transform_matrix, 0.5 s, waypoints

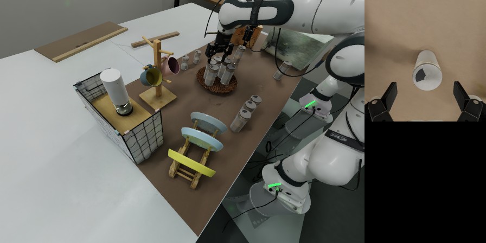R 633 -185 153, 0 0 -100, 49 -87 0, 88. L 621 205 164, -1 0 -100, -52 -86 0, 87. Camera 298 928 619, 32 -49 -81, -74 -66 11
right matrix: 0.871 0.491 0.001 0.633 0.491 -0.871 0.005 -0.185 0.003 -0.004 -1.000 0.153; gripper: 0.088
left matrix: 0.857 -0.515 -0.007 0.621 -0.515 -0.857 0.003 0.205 -0.007 0.001 -1.000 0.164; gripper: 0.087

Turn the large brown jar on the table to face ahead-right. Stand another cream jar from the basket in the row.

right matrix: 0.871 0.491 0.002 0.636 0.491 -0.871 0.003 -0.189 0.003 -0.002 -1.000 0.102
left matrix: 0.857 -0.515 -0.004 0.623 -0.515 -0.857 0.002 0.202 -0.005 0.000 -1.000 0.112
